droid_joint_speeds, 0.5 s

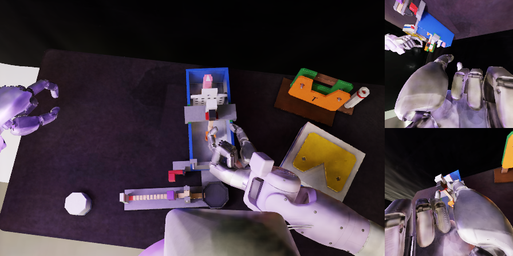R joints 53 -51 15 121 109 -7 21, 437 -11 205, 96 26 6, 24 -94 24, 30, tips -57 -75 197, -51 -110 196, -28 -77 100, -9 -79 93, 10 -87 83. L joints 142 -102 -51 99 -85 7 17, 445 394 285, 34 -51 -79, 94 22 26, 22, tips -48 80 195, -46 109 195, -23 75 103, -3 77 97, 16 85 87. Camera 180 48 1045, 29 2 -96, 8 -100 0

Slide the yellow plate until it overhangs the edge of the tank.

[0.21, -0.48, -0.30, 0.02, -1.24, -0.12, -0.54, 0.66, 0.000, 0.000, 0.000, 0.000, 0.000, 0.000, 0.000, 0.000, 0.000, 0.000, 0.000, 0.000, 0.000, 0.000, 0.000, 0.00, 0.00, 0.00, 0.00, 0.00, 0.00, 0.00, 0.75, 0.000, 0.000, 0.000, 0.000, 0.000, 0.000, 0.000, 0.000, 0.000, 0.000, 0.000, 0.000, 0.000, 0.000, 0.000]
